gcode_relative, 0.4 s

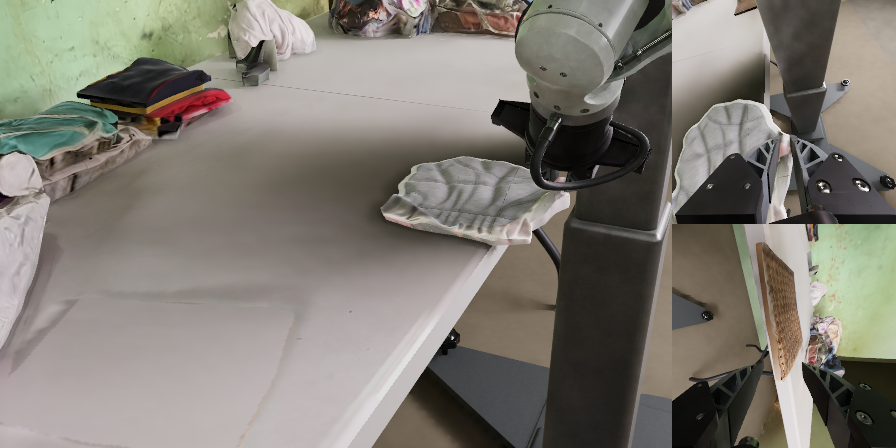R -28 -411 25, 93 -8 -36, 35 -14 93, 47. L 14 195 30, 11 -58 -81, -98 6 -18, 10. Camera -130 916 357, 45 -77 -46, -88 -48 -4

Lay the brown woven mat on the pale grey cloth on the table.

T1 G91 G1 X2.1 Y2.4 Z-8.2 A-1.8 B-1.1 C1.2 S45.8
T2 G91 G1 X0.0 Y0.0 Z0.0 A0.0 B0.0 C0.0 S0.0
